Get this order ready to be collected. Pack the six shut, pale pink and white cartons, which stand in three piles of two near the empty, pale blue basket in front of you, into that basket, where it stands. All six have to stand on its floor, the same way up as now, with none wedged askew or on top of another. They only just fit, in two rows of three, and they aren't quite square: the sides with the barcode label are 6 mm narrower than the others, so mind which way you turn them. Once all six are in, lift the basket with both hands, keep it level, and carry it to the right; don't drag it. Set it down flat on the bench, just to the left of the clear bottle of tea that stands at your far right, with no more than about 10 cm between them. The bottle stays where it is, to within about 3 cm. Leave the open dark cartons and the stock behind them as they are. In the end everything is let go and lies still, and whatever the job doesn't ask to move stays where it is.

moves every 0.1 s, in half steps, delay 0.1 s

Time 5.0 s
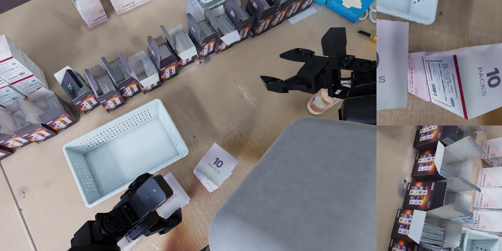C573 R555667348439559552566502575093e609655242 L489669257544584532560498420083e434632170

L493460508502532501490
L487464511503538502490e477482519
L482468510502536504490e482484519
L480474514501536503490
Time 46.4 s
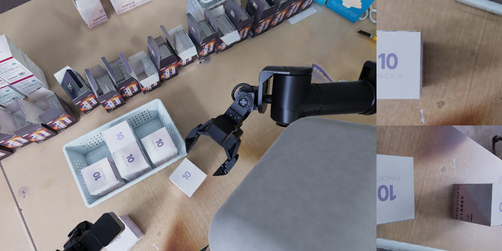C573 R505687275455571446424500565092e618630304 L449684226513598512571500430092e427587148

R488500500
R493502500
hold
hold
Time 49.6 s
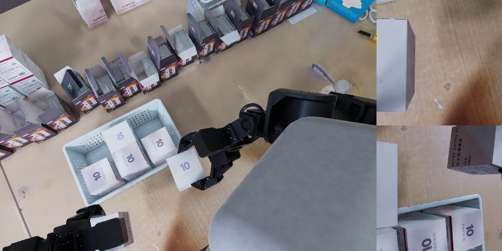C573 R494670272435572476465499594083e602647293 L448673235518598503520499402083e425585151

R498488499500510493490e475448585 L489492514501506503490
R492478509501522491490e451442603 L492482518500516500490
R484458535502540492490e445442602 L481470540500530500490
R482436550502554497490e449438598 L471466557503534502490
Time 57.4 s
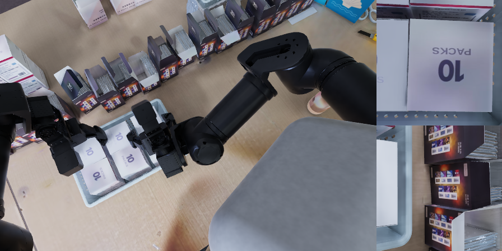C573 R465697314468575558587499549092e555615317 L423699287509598485413500450092e427604234

R497464501500488500487
R496466502500476500487 L498498499
R501474505503468499472 L495498497
R501482505504464498478 L495496497
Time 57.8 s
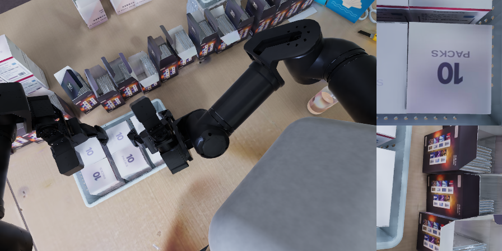C573 R465691313458575551576498565072e559608321 L424698287509598485413500451092e426603233

R501486505503462495469 L495494497
R500482507502462497478 L495492497
R502482508504464498473e539466521 L495492497
R505486508505464496482e538470518 L495492497
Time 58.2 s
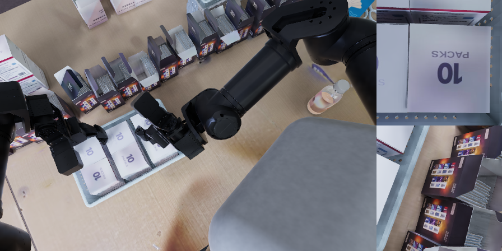C573 R465689313449576540557495582044e565600326 L424697287509598485413500451092e426603233

R504488505502464497481 L495490497e495482497
R502484508504464498488 L495488497e493482496
R508490510505464496490 L491486495
R509494508505462496495 L493488496
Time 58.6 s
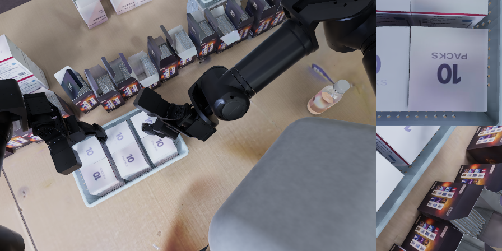C573 R466688312442577525532493594025e570593328 L424695287509598485413500451092e425600233

R512496512505464496500 L495488497500498500483
R512496514506464494500 L495486497501498498483
R512496514506464494500 L493486496502500497465
R511494513505464496500e520484502 L492486493503500495472
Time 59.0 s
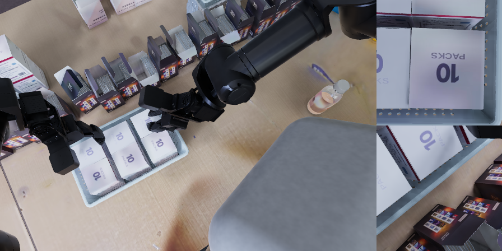C573 R468688312440579508500490600023e574586329 L424692287511598486413503451066e424599231

R513496513506464497500e521490503 L488486493503498495465
R508496510505464499500 L486488492503498495477
R511498509506464497500 L486490492503498495476
R513498513508464495500 L486492489503498495485
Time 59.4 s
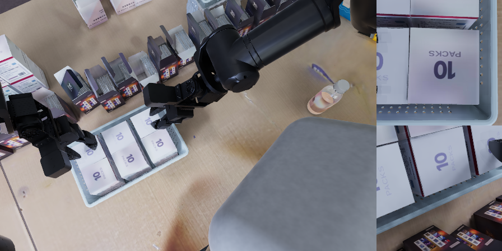C573 R471687312441581494472487595023e576583329 L423689286516598489413508451034e423598230

R513498510506464497500 L483494485502500497486e489484487
R510498511508464498500e506494501 L482496483502500497492e489484487
R513500510508464498500 L479498481502500497495
R511498509505464499500 L480500479502498497500
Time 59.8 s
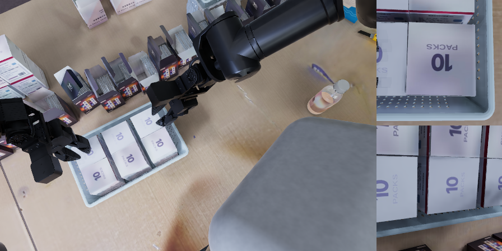C573 R474687313446582481447484583023e576580329 L420688284519598491413512451023e422597229

R514502508506464497500 L482500483503498495500
R513502510508464498500 L483502481
R510500506510464499500 L485502482503498495500
R511502509510464499500 L483502481503498495500
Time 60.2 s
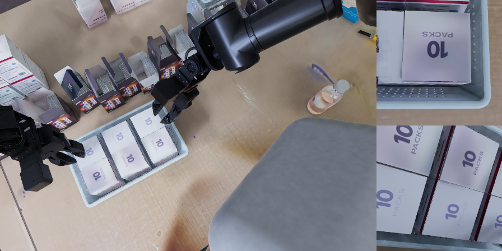C573 R476687313454584472426481565023e575580329 L418688281523597493414517452023e421596227

R512502507510462499500e496510500 L482502480503498495500e492484490
R513502510510464499500e497514501 L485502482503498495500e492480493
R510502503509464501500 L476500477501500498500
R511502504509464501500 L478502478502500497500
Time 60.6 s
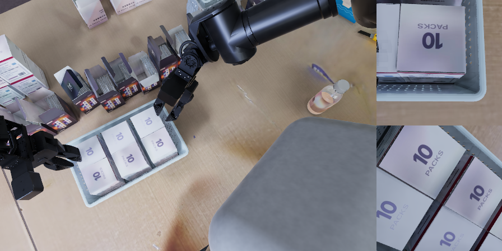C573 R479687314463587466411478540023e573581329 L415689277527596495415521452023e420595225

R513504505510464499500 L484500484503500495500
R514506508510464499500 L487502483501498494500
R511506504511462502500 L487502483e496484495
R513506505510464503500e489520498 L484502484502498497500e495480492
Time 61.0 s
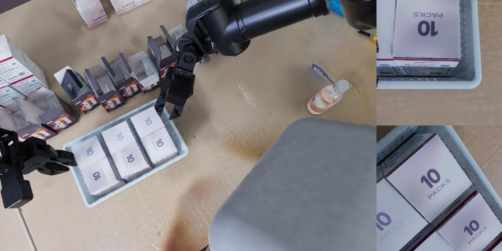C573 R482688314472589464404475513023e569582328 L414689275531595498416526452023e419593223

R514506504510464503500e491524499 L482500480
R510504503509464505500 L482502480501500498500
R510502503507464504500 L487502487
R509504505507464504500 L489500487502500497500
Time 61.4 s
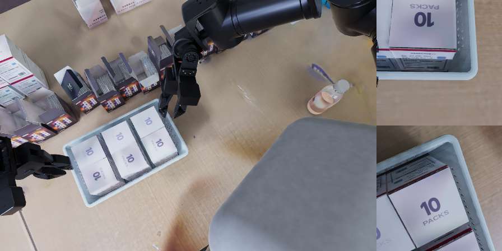C573 R484688315479590462404473488023e567585328 L411689273532595498416528453023e418591222

R504504505505480503500 L493500491e498482499
R505504503505482503500 L492500490e499480502
R509502501506472506500 L488502486497500501500
R503502502504478505500 L492502490
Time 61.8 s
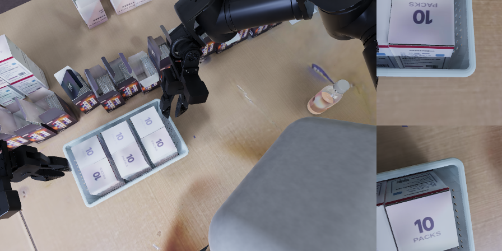C573 R486689315484591463409471469023e563587327 L411688272535594499417530453023e418589222

R504502505504478505500 L492502493
R508502502505470508500e487522495 L493500491501500498500
R503502502504478505500e493520496 L493500491e500484500
R498500499499494502500 L492502493e499484502
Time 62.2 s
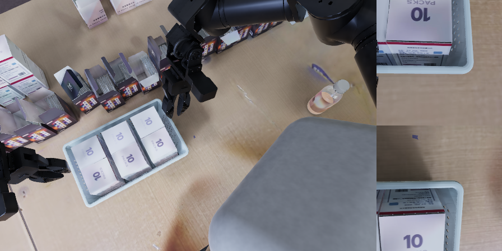C573 R488689316487592463417469453023e561589326 L410688271536593501418532453023e418589222

L491502492
L497502498
hold
L497500498
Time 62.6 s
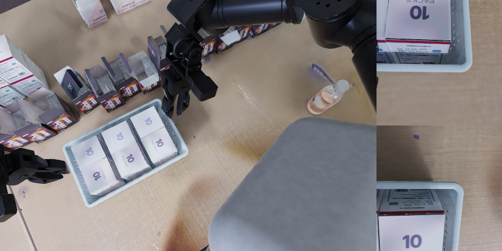C573 R487689316487592463417469453023e560590326 L410689271536593500417532453023e418587222

L497500498
hold
L497500498
L497500498
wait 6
R496514495 L502516501
R494528490 L506530501
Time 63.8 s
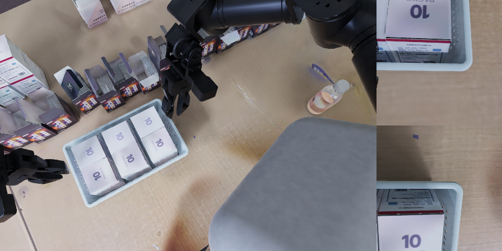C573 R487691315487592462417469453023e560592325 L410690271535594500417531453023e418589222

R492546482502500501500 L515550497
R493554477 L522558499499500502500
R496548475 L523550497
R496538479e495536492 L520538498
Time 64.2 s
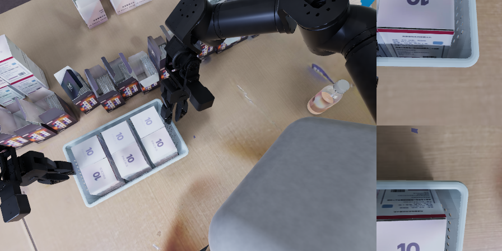C573 R486700311487592463417469453023e558596324 L412700271534594500417530453023e418592223

R495520492500500500486e500526496 L512520500498500499486e504502509
R494506494499500502486 L511508502498500499486e504496509
R496500500500500500481 L503500502500502500480
R498500499500500500488 L502500501500500500487
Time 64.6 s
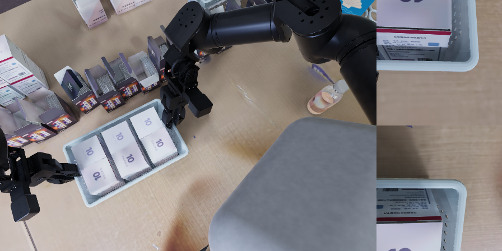C573 R485702311486592463417469453004e558598324 L414701271535594500417531453004e419592223

R498490499500500500495 L500492500499500502495
R500480500 L498482499
R499462502 L498464499
R497450505 L497452501
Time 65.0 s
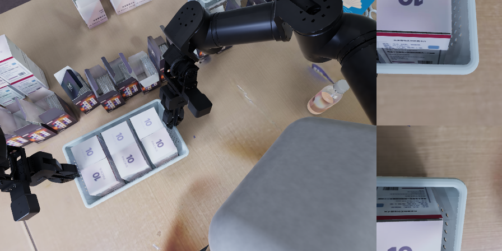C573 R485699310487592462417469453003e559597324 L415698271534594499417530453003e418591222

R497454505e520486509 L496456502
R497464505e519492507 L496466502
R499480502 L497482501e499480502
R499492502 L497492498e501486503
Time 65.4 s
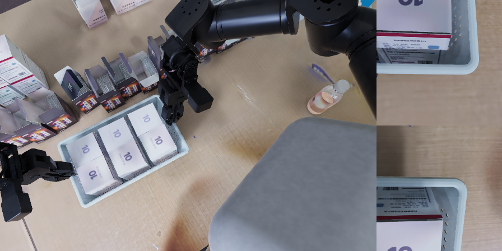C573 R485692310487592463417469453003e562595326 L414692271535594500417531453003e417587221

R498494503 L496496500
R498494503
R498496503
R500496504
R498496503
R498496503
R500496504
R501496503
R501496503
R513496505 L513500501
R527496509 L527500505
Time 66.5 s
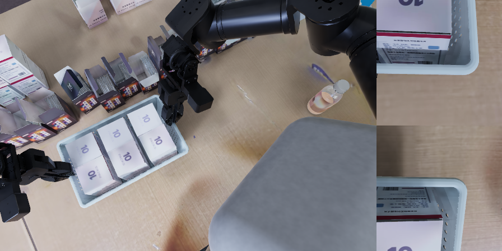C573 R486692310487592463417469453003e564594326 L415692271534594499417529453003e417586220

R549494515 L550500509
R566494518 L567500512
R558494516 L559500507
R557496513 L559500507
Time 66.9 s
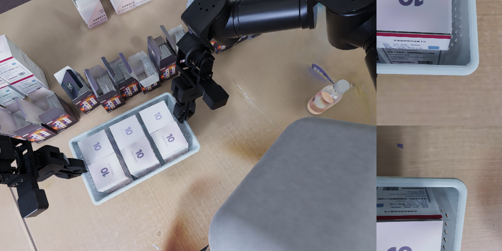C573 R498692313486592463417469453003e574593329 L427691274534594500417530453003e416584217

R564496514 L565500508
R563496516 L565500508
R561494515e559504502 L564498505
R567494516e566504499 L569498508
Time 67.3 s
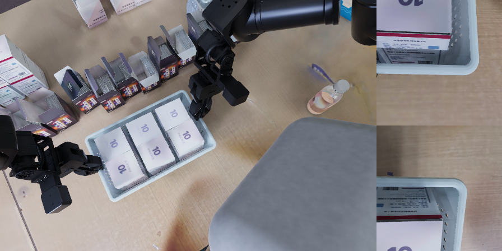C573 R510692315487592463417469453003e585592329 L440691276534594500417530453003e416584216

R562496513 L564500505
R562498513 L564500505
R568498515500498500498 L569500508
R563496516 L565500508e500512500
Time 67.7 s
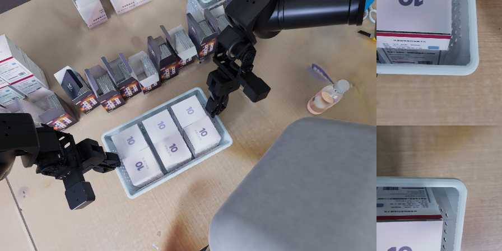C573 R522691317486592462417469453003e595592329 L451691278534594500417530453003e416584216

R562496513 L566500506e500514500
R570496516 L572500508
R564498514 L568500507
R563498516e550506486 L566500506
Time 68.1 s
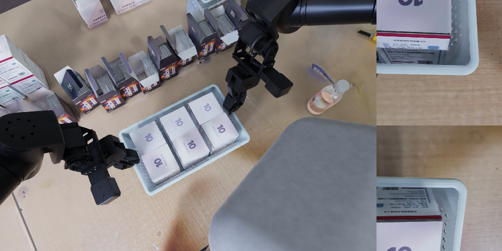C573 R536691320487592462418469453003e606591326 L465691281534594500417530453003e417585219

R570498516e552506482 L572500508
R565498513 L569500506
R564500514 L567500505
R569498517 L573500506498498499498e508520518
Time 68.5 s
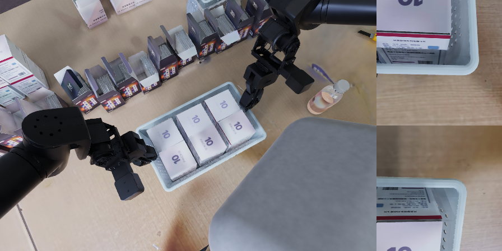C573 R548691322487592462418468453004e614591323 L478691283534594500417530452003e418586223

R564498514 L569500506e509522517
R564498514 L569500506
R569498517 L573500506
R564498517 L570498504
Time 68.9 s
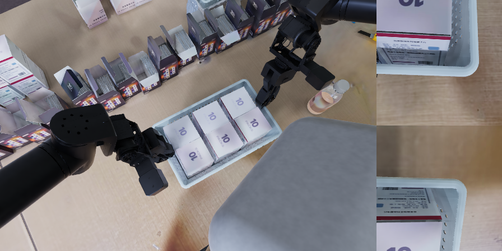C573 R560691324487592462418468452004e621590321 L489691285534594501418530452003e421589227

R563498516 L570498504
R569498517503500499498 L573500506
R565498515 L570500504
R564502514 L569502501e520528528
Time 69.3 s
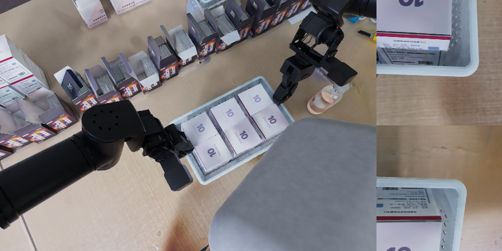C573 R573690327487592462418469452004e627590317 L502690288534594501418530452003e425591234

R567506516 L574504504e526532531
R559504514 L566506502
R546516513 L551516500
R535524511 L540524498
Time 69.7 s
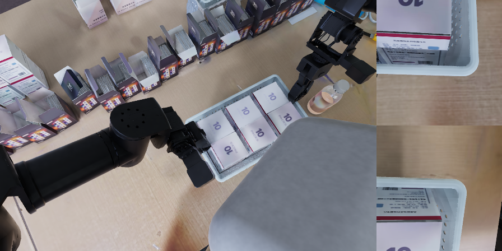C573 R583692329487592463418469452004e630590315 L513692290534594501418530452003e429595240

R530524508 L537526496
R524518507 L528520496
R515518506 L519520495
R509518505 L513520494
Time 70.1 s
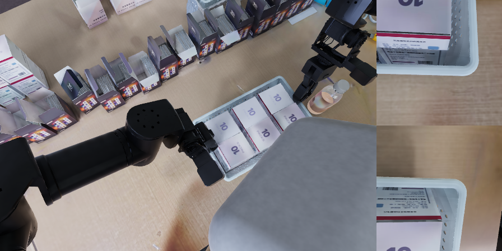C573 R588697330487592463418469452003e631591314 L517697291534594501418530452003e433599243

R505516503 L510518492
R503512502 L509514493
R505510503 L509512493
R505510503 L509512493
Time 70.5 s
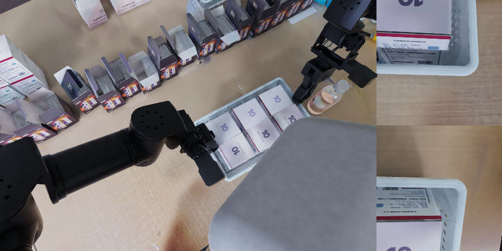C573 R588700330487592463418469452003e630592314 L518699291534594501418530452003e434600244

R503512502 L510512492
R503512502 L508512491
R503506502 L507506492e500514496
R503502502 L509502493
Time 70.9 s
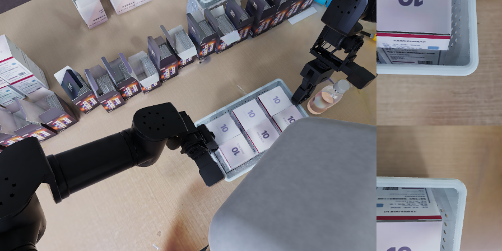C573 R589701330487592463418469452003e630592315 L518701291533594501417530452003e434601244

L507504492
L507504492
L507502492
L505502491
L505504491
L505504491
L505502491
L505502491
L505504491
L505504491
L505502491
L505502491
L505504491
L505504491
L505502491
L505502491
L505504491
L505504491
L505502491
L505502491
L505504491
L505504491
L505502491
R503500502500498500518 L503502490499500497518
R505500503500498500518 L500502488499500497518
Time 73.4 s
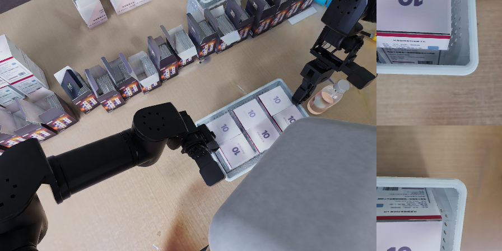C573 R590702331488592463418469452010e630592315 L518701291534594501418530452009e434602243

R503488506500500500515 L495492488498500499515
R498476508499500502506 L496480491498500499506
R496450519 L490448494
R499428525 L485426494
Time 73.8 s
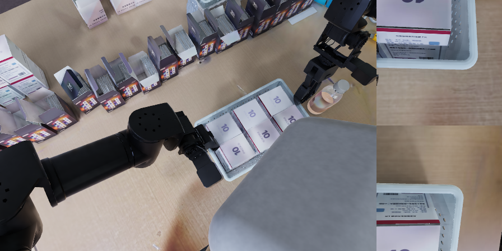C573 R592697332489592462418470451020e630590314 L516697290534594500417530452019e431599242

R494416522 L490412497
R490414513 L498410496
R490436506 L504434498e488486486
R492460505 L505458499e493500489
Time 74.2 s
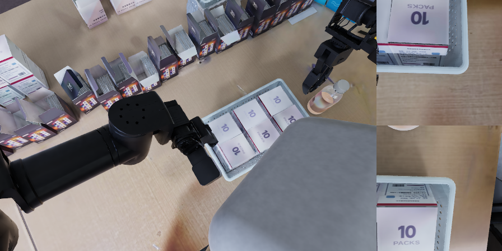C573 R591681335487592463418469452020e631586314 L513680290533594501417530452019e428593239

R497482498 L509482493
R495494497 L510494492
R493498496 L505500491
R493500496 L505500491
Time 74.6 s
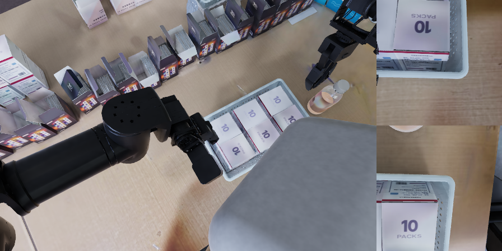C573 R592679335488592463418470452020e632583314 L514678290534594501417530452019e427592238

R493500496 L507500492
R493500496 L507500492
R492500498 L507500492
R492500498 L507500492
R493500496 L507500492
R493500496 L507500492
